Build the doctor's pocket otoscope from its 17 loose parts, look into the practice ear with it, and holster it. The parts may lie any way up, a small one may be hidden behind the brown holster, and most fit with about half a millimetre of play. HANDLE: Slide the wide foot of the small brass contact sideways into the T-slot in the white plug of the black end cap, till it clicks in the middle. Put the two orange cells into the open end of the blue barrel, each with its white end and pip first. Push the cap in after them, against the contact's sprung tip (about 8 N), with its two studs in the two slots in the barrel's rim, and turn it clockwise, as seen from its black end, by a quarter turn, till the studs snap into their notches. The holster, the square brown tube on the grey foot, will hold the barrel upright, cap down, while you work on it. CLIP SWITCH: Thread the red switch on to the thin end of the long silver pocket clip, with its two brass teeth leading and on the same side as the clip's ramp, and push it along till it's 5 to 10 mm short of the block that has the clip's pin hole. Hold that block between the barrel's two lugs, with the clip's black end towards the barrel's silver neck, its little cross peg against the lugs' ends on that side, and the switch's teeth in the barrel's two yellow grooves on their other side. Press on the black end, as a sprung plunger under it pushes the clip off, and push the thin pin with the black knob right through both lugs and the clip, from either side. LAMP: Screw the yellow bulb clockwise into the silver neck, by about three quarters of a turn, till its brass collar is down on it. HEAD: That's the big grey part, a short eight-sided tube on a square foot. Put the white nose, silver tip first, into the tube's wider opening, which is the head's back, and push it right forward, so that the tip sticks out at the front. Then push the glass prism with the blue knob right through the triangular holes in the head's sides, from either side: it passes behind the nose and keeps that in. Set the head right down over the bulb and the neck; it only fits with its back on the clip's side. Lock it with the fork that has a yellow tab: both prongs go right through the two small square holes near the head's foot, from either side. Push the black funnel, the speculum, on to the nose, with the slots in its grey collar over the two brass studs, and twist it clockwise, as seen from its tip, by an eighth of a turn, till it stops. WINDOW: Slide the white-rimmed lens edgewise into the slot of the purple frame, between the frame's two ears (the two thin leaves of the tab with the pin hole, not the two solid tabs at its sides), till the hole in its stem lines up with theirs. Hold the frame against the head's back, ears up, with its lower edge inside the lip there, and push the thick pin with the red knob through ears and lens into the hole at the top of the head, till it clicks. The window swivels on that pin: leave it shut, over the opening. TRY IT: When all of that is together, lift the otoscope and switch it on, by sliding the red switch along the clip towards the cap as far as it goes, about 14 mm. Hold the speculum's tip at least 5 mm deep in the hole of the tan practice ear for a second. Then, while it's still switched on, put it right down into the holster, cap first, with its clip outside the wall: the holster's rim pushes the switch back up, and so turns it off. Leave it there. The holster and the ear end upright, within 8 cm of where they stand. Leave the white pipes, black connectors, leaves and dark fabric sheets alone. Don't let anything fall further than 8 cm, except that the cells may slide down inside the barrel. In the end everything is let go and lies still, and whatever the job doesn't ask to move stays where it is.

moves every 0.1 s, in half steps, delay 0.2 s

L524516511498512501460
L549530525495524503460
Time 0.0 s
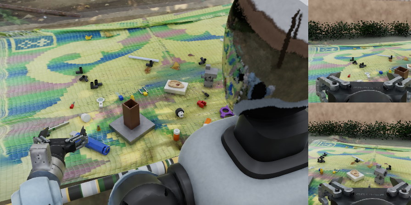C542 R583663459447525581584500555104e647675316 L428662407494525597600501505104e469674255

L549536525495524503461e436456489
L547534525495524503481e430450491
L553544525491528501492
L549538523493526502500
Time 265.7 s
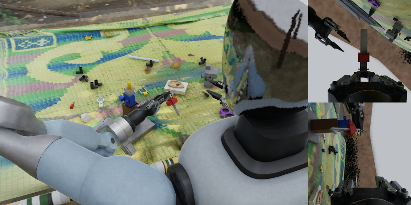C542 R545666459419493559509400500041e664601397 L509663451568488572442552563016e415608350

L436512491517496520490e480518448
L430514497515494519490e480522444
L432516498511496518490
L428514497513498521490
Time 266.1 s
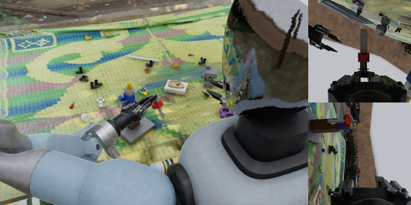C542 R545666459419493559509400500041e664601397 L497665448568489573435537566016e410612339

L427514499511496518490e488520450
L429512499511496518490e489528448
L427514499511496518490
L430514502509498517490
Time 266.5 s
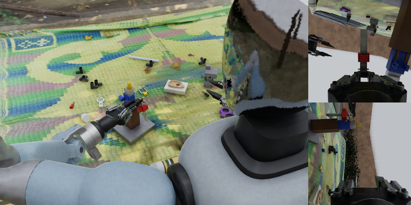C542 R545666459419493559509400500041e664601397 L485668446569492572431522569016e408614330

L438512504508498515490e496522472
L459508504505498510490e496526472
L463508505503498505490
L469508505502500507490
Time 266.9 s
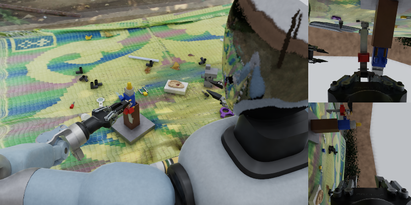C542 R545666459419493559509400500041e664601397 L475671446570495572429510570016e407617325

L464508508504498507490
L476506503503498505490e499522483
L483504509503498505490e500526485
L484504512503498505490
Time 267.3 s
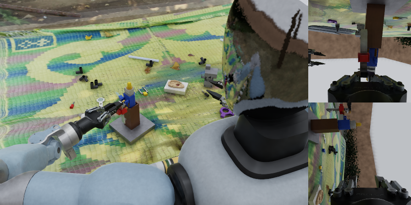C542 R545666459419493559509400500041e664601397 L469672447570497572428505570016e407619323

L487506515
L490506514501500504490
L488506513e502520499
L488504513503500505490e502524494
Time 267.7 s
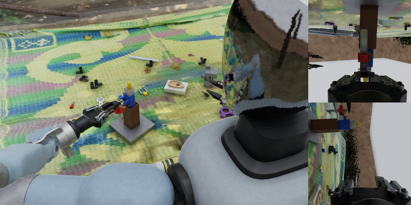C542 R545666459419493559509400500041e664601397 L467673448570498572428502570016e407622322

L489502507
L493502502
L496504501
L496504501
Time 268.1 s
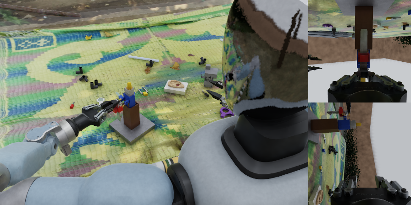C542 R545666459419493559509400500041e664601397 L465674450570498571429499570016e407625322

L496502501
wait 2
L501500504500496500490
L506500508
L508500502
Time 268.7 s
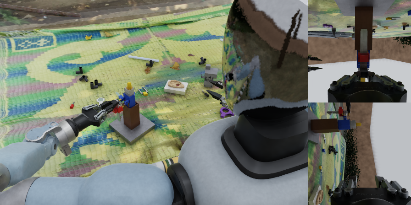C542 R545666459419493559509400500041e664601397 L465674450570499571429499570016e407625322

Le500508494
Le500508494
hold
hold
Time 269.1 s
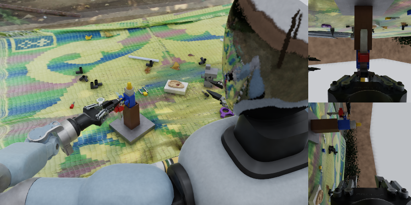C542 R545666459419493559509400500041e664601397 L466674451569499572427499569016e407626322

hold
L503502503
L508500509
L510500507
L510500507e503516497
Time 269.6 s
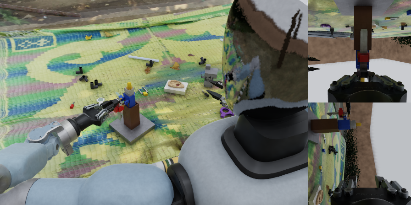C542 R545666459419493559509400500041e664601397 L466674452569499573427499569016e408626321

L512500510502498501490e504520495
L508498509
L510498507
L511498512
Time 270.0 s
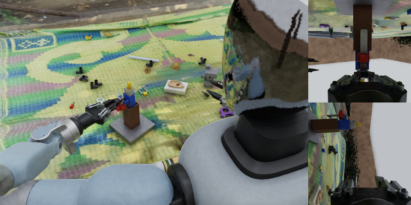C542 R545666459419493559509400500041e664601397 L468674453568499573427499568016e408629321

L510500509
L505500506e503518497
L501502504e502520492
L501504504
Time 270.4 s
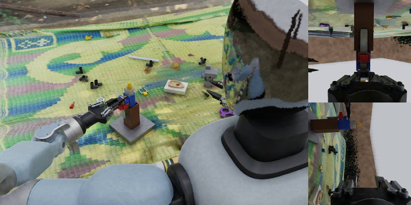C542 R545666459419493559509400500041e664601397 L470674455568498573427499568016e408629322

L503504505
L505506504
L503506503
L503504503
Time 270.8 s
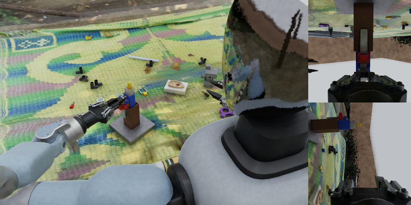C542 R545666459419493559509400500041e664601397 L470674455568498573427499568016e409632322

L500500500
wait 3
R506514514489506509500
R513528527478512518500
R513538527473514519500
R513538527473514519500
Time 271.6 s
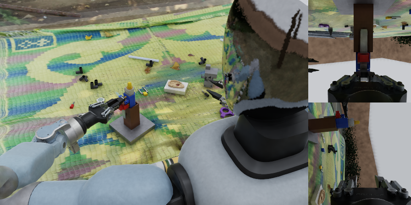C542 R546668461422492562514401506041e663602399 L470675455568498573427498568016e409632322

R513534527475512520500
R514536529475512520500
R516536530475514520500
R514534529473514519500e493524510
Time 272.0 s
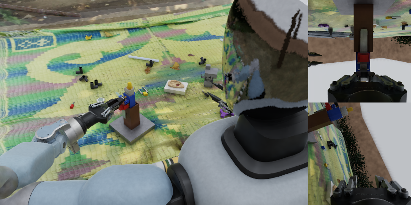C542 R549675467429494571530407523041e659606404 L470675455568498573427498568016e409632322

R512534529473512519500e496522507
R514534529475512520500
R514536529475514520500
R514536529475514520500
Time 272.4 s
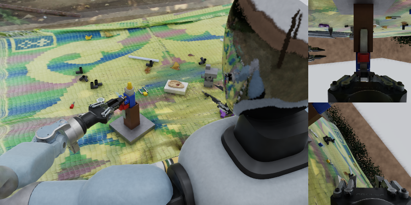C542 R551681473437499578546419536041e657609407 L470675455568498573427499568016e409632322

R511534531475514520500
R513534531473514519500
R512532529475512521500e501516498
R514532529475512521500e502518499
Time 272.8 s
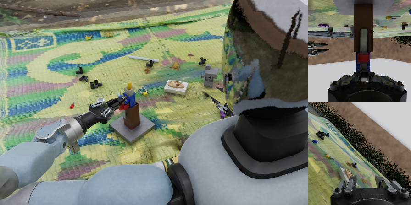C542 R554689479446507584562435545041e654612409 L470675455568498573427499568016e409632322

R518536531475514520500
R515532532475514520500
R511534531475512520500
R513532531475514520500
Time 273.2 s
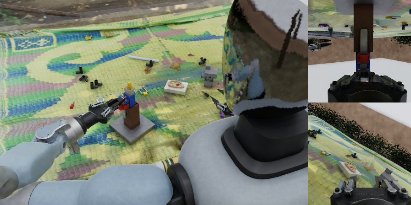C542 R557695485452516587575456549041e654615410 L470675455568498573427499568016e409632322

R513534531475514520500
R511532533475512520500e504514495
R512536537475512520500e504518495
R515538538476514518500
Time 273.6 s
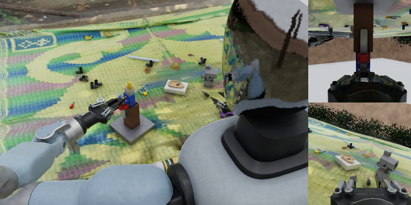C542 R559702491458526587585477548041e653616411 L470675455568498573427499568016e409632322

R509522526486508510500
R499516523494504505500
R495524522495504503500
R495524524497502503500
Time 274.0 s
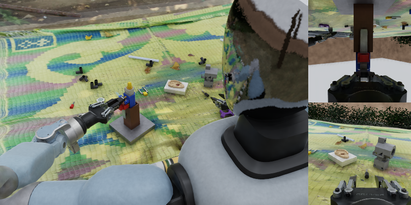C542 R561708497461534586590493544041e653618411 L470675455568498573427499568016e409632322

R498520520497502503500e495520503
R501516517e498520499
R500512513498502501500
R499514510
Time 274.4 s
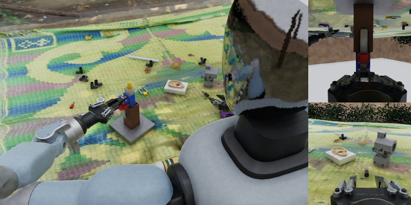C542 R560712501461535585590496542041e650621413 L470675455568498573427499568016e409632322

R496512511498502501500
R498512512
R499508510498500501500
R501506504
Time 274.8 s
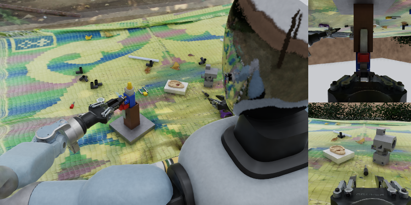C542 R560715503462536585591498541041e649623413 L470675455568498573427499568016e409632322

hold
hold
hold
R496506511500502500490
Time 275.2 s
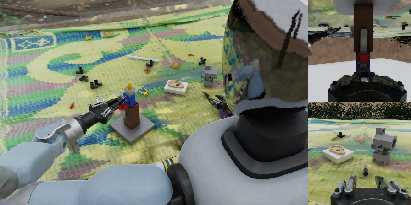C542 R560715504462537585591499541041e649623414 L470675455568498573427499568016e409632322

R491510522501502498490
R487510528501502498492
R492510527
R492510525499500498500
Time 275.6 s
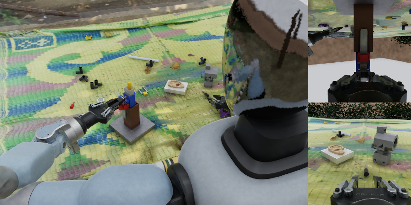C542 R558717507463537585591499541033e646624416 L470675455568498573427499568016e409632322

R494510521
R494504519e493514502
R497502510e499514498
R500504508
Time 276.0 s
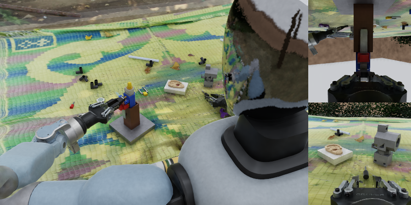C542 R557719511463538585591498541032e643626418 L470675455568498573427499568016e409632322

R496506511
R494506513501502498500
R494506513
R498504508
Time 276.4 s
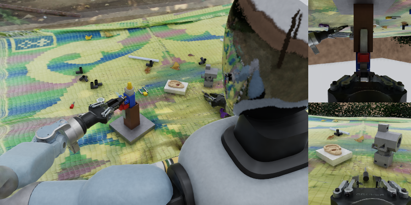C542 R556720513464538585591498540032e642627418 L470675455568498573427499568016e409632322

R503502505
hold
hold
hold
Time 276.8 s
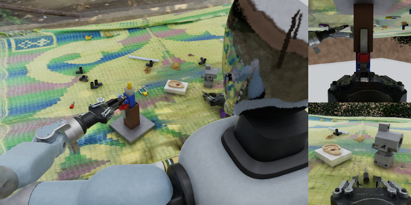C542 R555720515464538585592497540032e641628419 L470675455568498573427499568016e409632322

hold
R500500500500500500468
R500500500500500500468
R500500500500500500480
R500500500500500500489
R500500500500500500489
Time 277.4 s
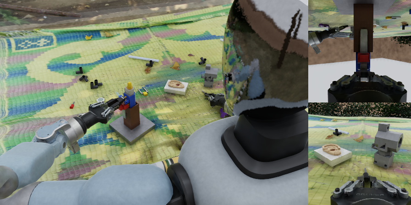C542 R555720515464538585592497540012e641628419 L470675455568498573427499568016e409632322

R500500500500500500488
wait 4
R486460485499498504490
R471422470498496508490
R452424458498494514490
R444454449495492515490
R448476444494490513490e517508484
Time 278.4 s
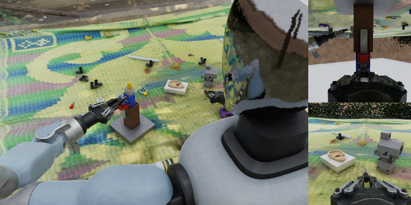C542 R552712511462538584591501541012e645625417 L470675455568498573427499568016e409632322

R466478469497494510490e515510486
R465484464497496510490
R458482454494494513490
R448478444493492515490
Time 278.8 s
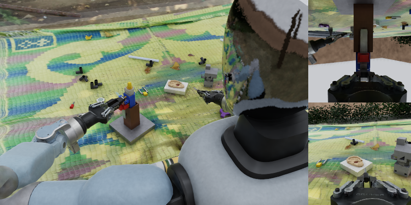C542 R544706502455537581589509545012e648625415 L470675455568498573427499568016e409632322

R467484465497496510490
R467486465495496509490
R459482456495494511490
R447474446493492515490e507516492
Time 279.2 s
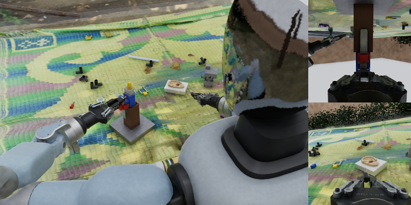C542 R536703494449536578586518548012e648625414 L470675455568498573427499568016e409632322

R466486462495494509490e507516492
R467486463497496510490
R459482456494496513490
R448478444493494515490
